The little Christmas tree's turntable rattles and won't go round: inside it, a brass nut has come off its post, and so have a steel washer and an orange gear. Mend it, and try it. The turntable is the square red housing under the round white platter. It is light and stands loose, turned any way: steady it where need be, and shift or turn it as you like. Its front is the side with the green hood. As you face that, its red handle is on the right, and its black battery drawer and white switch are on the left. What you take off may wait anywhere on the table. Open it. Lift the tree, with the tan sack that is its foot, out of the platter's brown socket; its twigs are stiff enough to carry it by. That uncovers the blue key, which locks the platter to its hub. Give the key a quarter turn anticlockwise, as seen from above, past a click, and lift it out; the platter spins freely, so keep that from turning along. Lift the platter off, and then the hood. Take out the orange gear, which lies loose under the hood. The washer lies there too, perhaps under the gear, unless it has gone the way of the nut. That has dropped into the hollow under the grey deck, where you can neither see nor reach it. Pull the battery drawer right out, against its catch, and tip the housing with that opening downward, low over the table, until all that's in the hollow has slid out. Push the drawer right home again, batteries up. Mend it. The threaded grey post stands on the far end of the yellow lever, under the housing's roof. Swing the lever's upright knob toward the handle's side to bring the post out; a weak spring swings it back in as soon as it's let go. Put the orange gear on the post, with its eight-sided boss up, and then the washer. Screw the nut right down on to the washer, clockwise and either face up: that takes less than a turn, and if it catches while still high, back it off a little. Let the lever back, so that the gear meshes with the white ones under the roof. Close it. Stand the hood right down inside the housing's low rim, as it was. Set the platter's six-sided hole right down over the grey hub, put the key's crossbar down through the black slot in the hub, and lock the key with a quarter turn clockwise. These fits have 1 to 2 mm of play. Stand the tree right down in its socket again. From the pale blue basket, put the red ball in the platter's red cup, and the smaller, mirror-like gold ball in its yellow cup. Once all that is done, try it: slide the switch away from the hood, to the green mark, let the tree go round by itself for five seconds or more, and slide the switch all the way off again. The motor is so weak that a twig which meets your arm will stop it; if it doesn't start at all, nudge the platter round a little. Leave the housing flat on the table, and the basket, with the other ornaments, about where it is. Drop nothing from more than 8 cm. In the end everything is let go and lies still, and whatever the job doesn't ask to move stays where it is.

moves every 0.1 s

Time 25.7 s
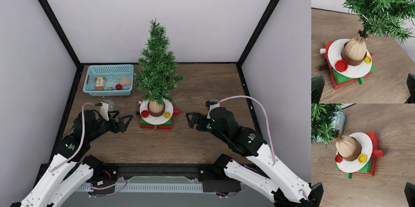C558 R539674342459558571588547512094 L463671345566536566575455451094

R500487506504495502500
R500474512508491503500
R500458518514486505500
R495443520520479507500
R489435521523474508500
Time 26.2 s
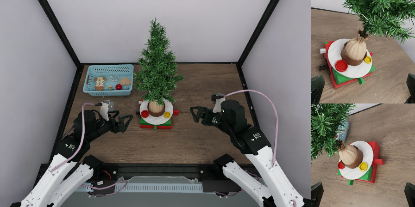C558 R543667348455551573585550518094 L463671345566536566575455451094

R485434521524471508500
R482433519525468507500
R481432518526468507500
R481432518527468507500
R480433519528469508500
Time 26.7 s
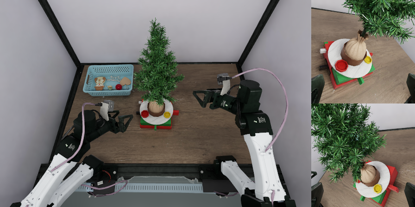C558 R542648359433532567572551548094 L463671345566536566575455451094

R479435521528470508500
R479437524528472508500
R477438528528473508500
R476438532529475508500
R476446532527478507500
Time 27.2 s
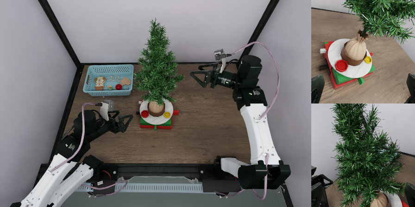C558 R535632375414511549549543576094 L463671345566536566575455451094

R477451525524481506500
R479457517521484505500
R482462512518487505500
R489471505514491503500
R491477504511493503500
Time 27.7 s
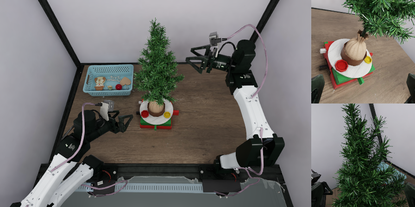C558 R529623385407498536534532588094 L463671345566536566575455451094

R492479503509494502500
R491480504509494502500
R492483505507495502500
R493486505506496502500
R494487504506496501500
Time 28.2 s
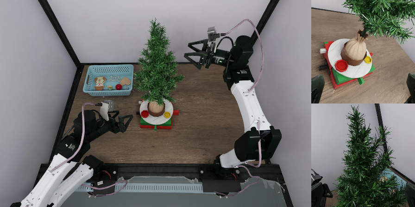C558 R527620388405494531528527592094 L463671345566536566575455451094

R494486504506496501500
R494486504506496501500
R495489502505497501500
R496491500504498501500
R497492498503499501500
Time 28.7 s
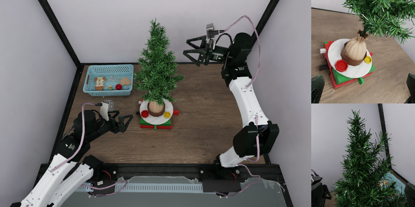C558 R526618390404493528525525594094 L463671345566536566575455451094

R498492497503499501500
R498493498
R498494498
R498495498
R499496499
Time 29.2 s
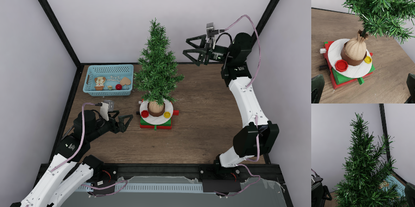C558 R525617389404491527524523594094 L463671345566536566575455451094

R500497500
hold
hold
hold
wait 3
R490496504500498501472
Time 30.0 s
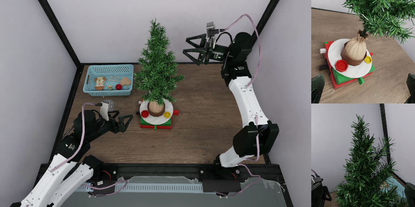C558 R525616389404491527524522594090 L463671345566536566575455451094

R480491508500495502472
R469486513500493503482
R464484515500492504500
R465485514500493504500
R467486512500494504500
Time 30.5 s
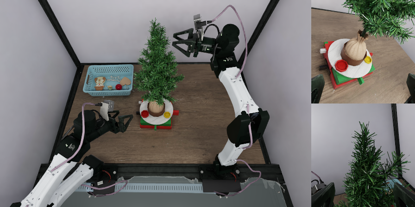C558 R512612393402488514512522597067 L463671345566536566575455451094

R479490509500497503500
R482491507500499503500
R484493507500500503500
R482492507500500503500
R482494507
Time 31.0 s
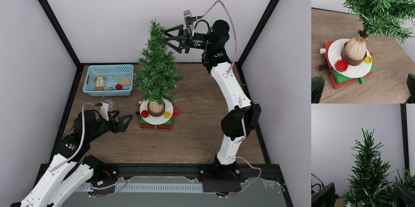C558 R504609395401486508504521598067 L463671345566536566575455451094

R485496507499501502500
R489497507
R493497507498502501500
R493499507498503501500
R492500508497503501500
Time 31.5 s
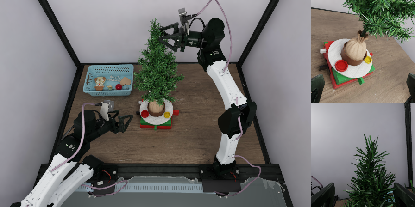C558 R500608395401485505502520598067 L463671345566536566575455451094

R491501508497503501500
R490500508497502501500
R494501508497503500500
R497501507497503500500
R499502507497504500500
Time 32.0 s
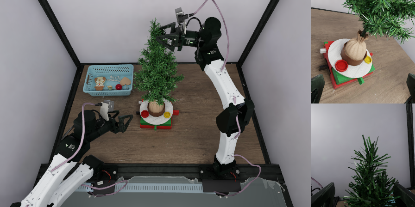C558 R498608395401485504501521598067 L463671345566536566575455451094

R499501506498504501500
R500501506499504501500
R500500506499503501500
R500501505
R500501503
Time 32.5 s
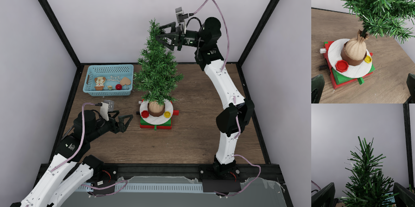C558 R498607396401484507503522598067 L463671345566536566575455451094

R499502502
R499502501
R499502501
R500502500
R500503500
R500502500
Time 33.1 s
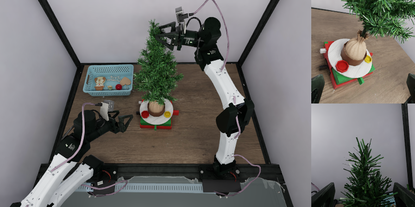C558 R497607397402484508504522597067 L463671345566536566575455451094

R500502500
hold
hold
hold
hold
hold
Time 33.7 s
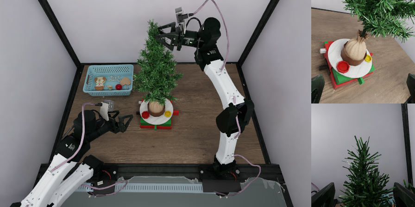C558 R497608397402484508504523597067 L463671345566536566575455451094

R498499500500500500484
R495498500500500500484
R493497500500500500489
R491495501
R491492502
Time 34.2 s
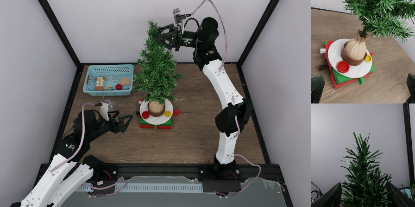C558 R495608397401485507503524597052 L463671345566536566575455451094

R492490502
R495491501
R498492501
R500493501
R500493501
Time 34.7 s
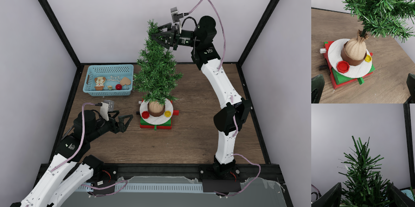C558 R494608397401485507503524597052 L463671345566536566575455451094

R500493501
R500493500
R500494500
R500496500
R500498500
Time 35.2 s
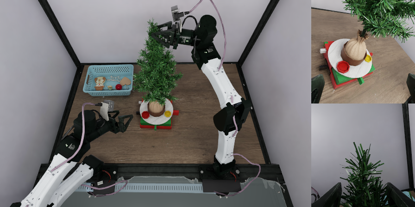C558 R494606397402484508504523597052 L463671345566536566575455451094

hold
hold
hold
R500501500500500500460
R499501500500500500460
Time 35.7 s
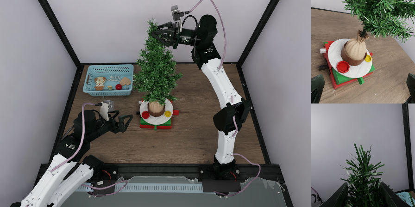C558 R494606397402484508504522597030 L463671345566536566575455451094

R500501500500500500463
R500501500500500499480
R500501500500500499481
R500501500500500500481
hold
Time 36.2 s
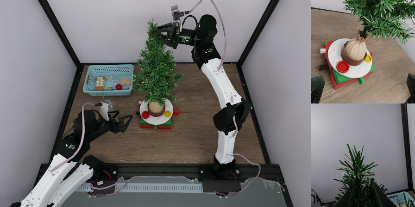C558 R494606398402484509505523597020 L463671345566536566575455451094

hold
hold
hold
hold
hold
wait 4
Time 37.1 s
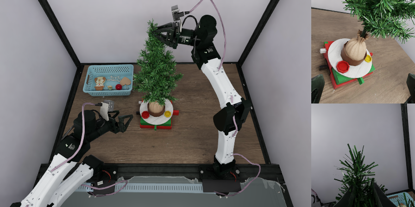C558 R494606398402484509505522597019 L463671345566536566575455451094

hold
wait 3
R499495498
R499490498
R500483498
R501477499
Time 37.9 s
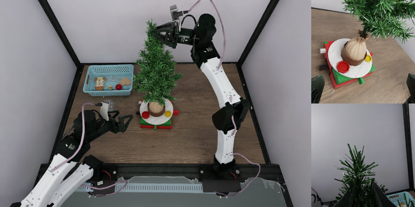C558 R493606398401485507503523597019 L463671345566536566575455451094

R503470498
R505464495
R507464492501502502490
R508467489502503503490
R509473489502503503490
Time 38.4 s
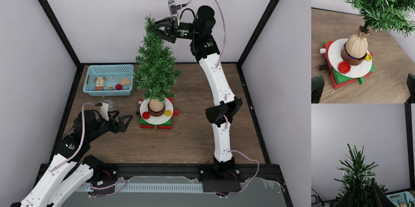C558 R492603400401488505502523597019 L463671345566536566575455451094

R508478491501503503490
R508477491501503503490
R508476491502503504490
R508476491502503504490
R506482495501503504490
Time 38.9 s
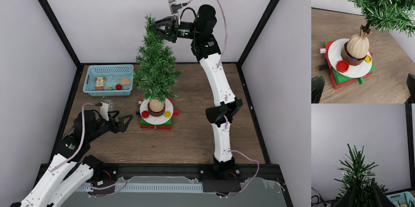C558 R492601398401488505502524597019 L463671345566536566575455451094

R505484495501503503490
R505484495502503503490
R505486495503502502490
R504486493504502502490
R503488493503501502490
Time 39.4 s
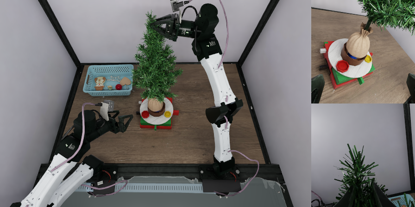C558 R493597397401485507503523597019 L463671345566536566575455451094

R501496497
R500503502
R498509507
R497511509
R497509507
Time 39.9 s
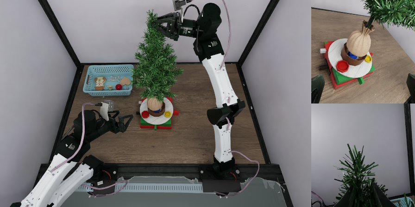C558 R494595396402484507503522598019 L463671345566536566575455451094

R497507506
R498506505
R499504504
R499504504
R498504504
R510501503500504499490
R522497502500508499490
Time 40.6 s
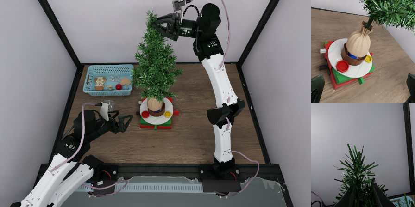C558 R494598397401485508505524597019 L463671345566536566575455451094

R534494501500511499490
R545481494503514500490
R550472490506515501490
R548472491507515501490
R545481501505515501490
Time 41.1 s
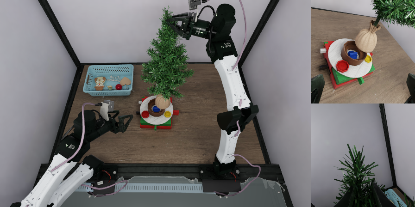C558 R509596401405486527523524594019 L463671345566536566575455451094

R543492511503516500490
R542500519501516499490
R530499513502512499490
R531495509503512499490
R532493508503512499490
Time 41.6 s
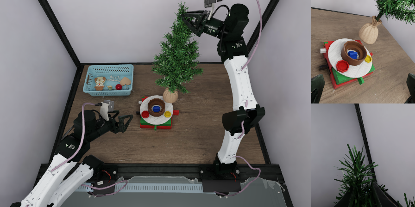C558 R523598411412487545541525588019 L463671345566536566575455451094

R538494511502514499490
R532492505502511499490
R534492505503512499490
R533492505504512499490
R538493508503514499490
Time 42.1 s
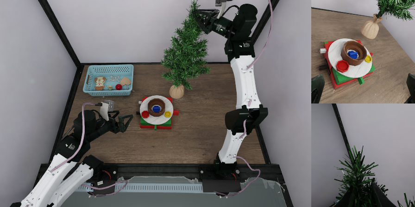C558 R536601419421488560556526578019 L463671345566536566575455451094

R530490502503511499490
R531489501504512499490
R531489501505512499490
R535491503504513499490
R541491503505515499490
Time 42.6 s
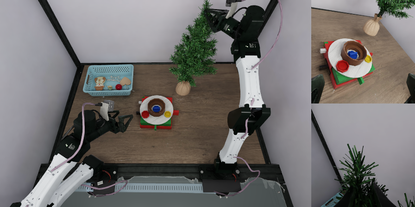C558 R550604427434490575570528565019 L463671345566536566575455451094

R543489502506517498490
R539488500507516498490
R538485498508516498490
R538482496509516498490
R535477493510515498490
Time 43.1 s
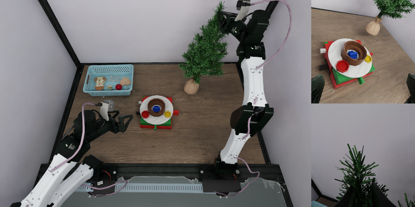C558 R567612434455496589585529544019 L463671345566536566575455451094

R536474493511515497490
R537472494512515497490
R534471493512514497490
R535473495512515497490
R536475497512515496490
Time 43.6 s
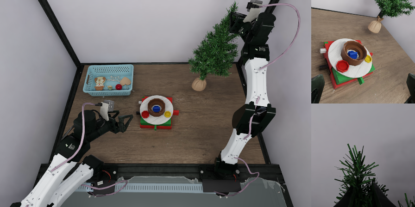C558 R583615438478497597593528522019 L463671345566536566575455451094

R533475498512514496490
R535476501512515496490
R538479504511516496490
R534481507511514496490
R532485508510512496490
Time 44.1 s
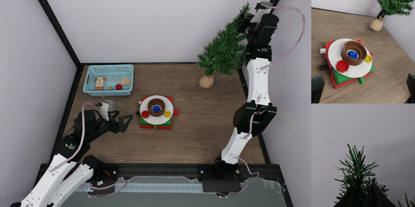C558 R598618441501498600597526499019 L463671345566536566575455451094

R528482507511510496490
R516472501513506496490
R510469497514503495490
R504467495515501495490
R503469495515499495490
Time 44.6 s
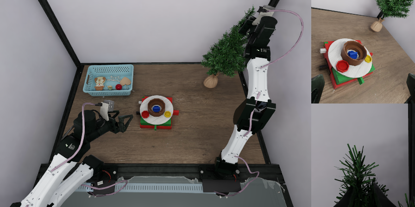C558 R607624444514500599596525486019 L463671345566536566575455451094

R500475496514498496490
R498477495513497496490
R495475494513496496490
R493471492514495495490
R492469491514495495490
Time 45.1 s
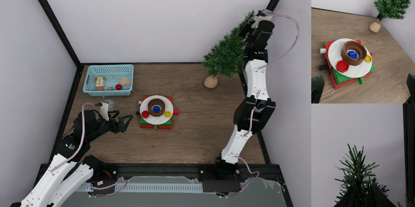C558 R609628445517499599596525484019 L463671345566536566575455451094

R492472490513495495490
R492473491512495496490
R492473491511495496490
R492473492510495496490
R492473492509495496490
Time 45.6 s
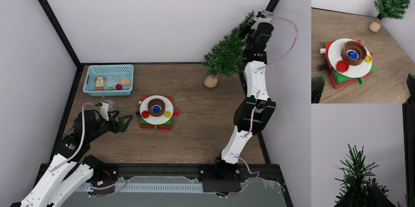C558 R609628445517496599596525485018 L463671345566536566575455451094

R492473492509495496490
R492473492509495496490
R492473492509495496490
R493474492508496496490
R494474492508497497490
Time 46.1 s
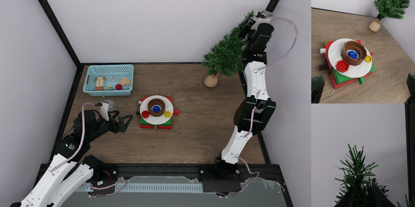C558 R608628445514494599596524488018 L463671345566536566575455451094

R496475492507498497490
R497477492506499498490
R498482494505499499490
R499489497503500500490
R500495500
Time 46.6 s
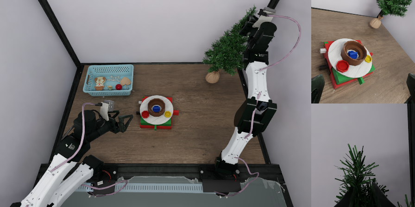C558 R607621443512487598597522491018 L463671345566536566575455451094

R501500502
R501502502
R501502502
R501502502
R501502502
R501502502
R501502502
R501504502
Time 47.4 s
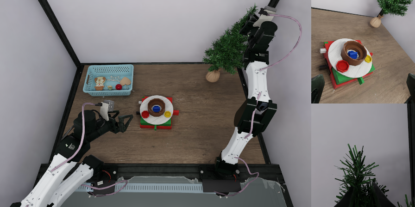C558 R607620442512486598597522492018 L463671345566536566575455451094

R501506503
R501507503
R501507503
R501506503
R501505502
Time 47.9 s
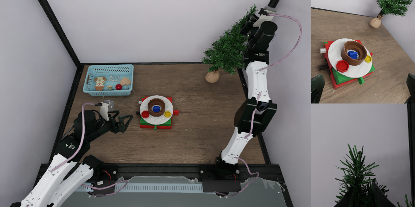C558 R607620442512487598597522491018 L463671345566536566575455451094

R501504502
R501504502
R501509503
R501513503
R500518504
R500522504
R500520503
R500515502
R499509500
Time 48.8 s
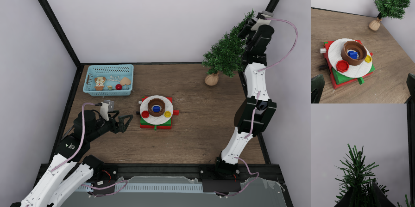C558 R607627444513490599597523490018 L463671345566536566575455451094

R499506499
R499507499
R499508499
R499509498
R498509498
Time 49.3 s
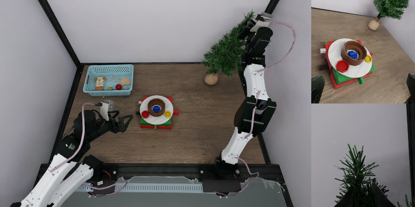C558 R607628444512487598597523491018 L463671345566536566575455451094

R498509498
R498508498
R498508498
R498509498
R498509498
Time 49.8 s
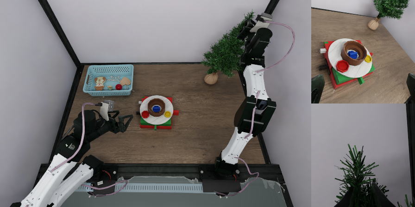C558 R607628444512485598597523491018 L463671345566536566575455451094

R499509498
R499509499
R500508500497500499490
R499508501497500500490
R500508502496500500490
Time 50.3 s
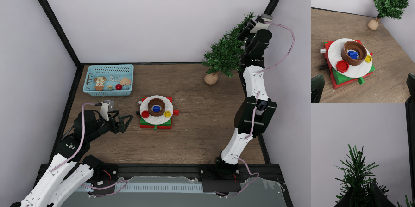C558 R607628443512484598597523491018 L463671345566536566575455451094

R500508502496500500490
R500508502496500500490
R500508502497500500539
R500508502497500500539
R501508502497500500534
R501511503496500500500
R501513505496500500500
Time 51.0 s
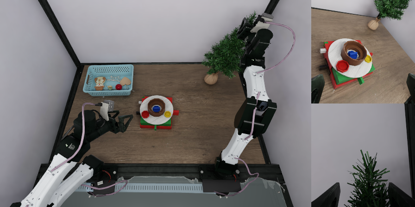C558 R607626442513484598597523491055 L463671345566536566575455451094

R500513505496499500500
R500512505496499500500
R501510505
R500509504
R500506504
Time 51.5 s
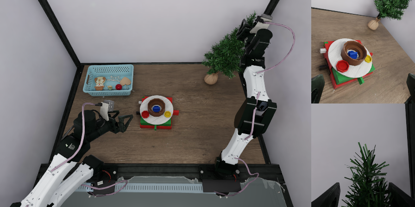C558 R607628442513487598597523491055 L463671345566536566575455451094

R500504504
R500504503
R500503503
R500501502
hold
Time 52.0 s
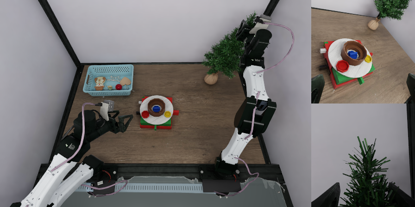C558 R607630443512488599597523491055 L463671345566536566575455451094

hold
hold
hold
R499501485 L500500500500500500460
R497504470 L500500500500500500460
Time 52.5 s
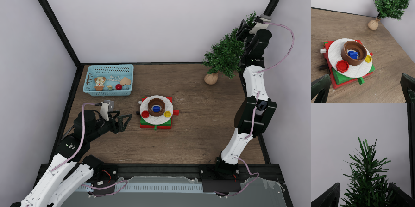C558 R607631443512489599597523491055 L463671345566536566575455451068

R497504470 L500500500500500500460
R497495460503501499500 L500500500500500500460
R498486455506501499500 L500500500500500500460
R496492447505501499500 L500500500500500500468
R496490457505501499500 L500500500500500500485
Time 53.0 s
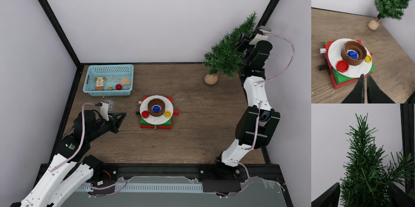C558 R605636429512492599597523490055 L463671345566536566575455451002

R495488457505500499500
R494492456505500499500
R494502453
R484507460499496494500
R473510469496492489500
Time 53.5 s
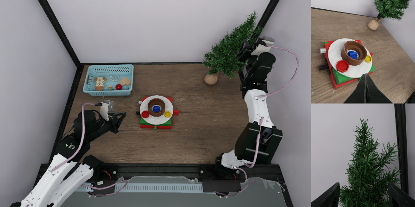C558 R602635415511490599597521491055 L463671345566536566575455451000

R474511481495491489500
R470523484490490488500
R466531484487489486500
R469530486488490488500
R465531484487488487500
